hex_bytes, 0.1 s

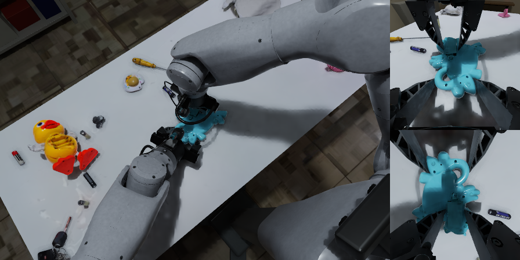R 2 708 297, 1 100 3, -87 0 49, 37. L -29 734 217, 31 70 65, 90 1 -44, 77. Camera 747, 0 95 31, 100 0 0

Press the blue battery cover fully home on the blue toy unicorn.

80880B8038008008007AF80080080080080080090E
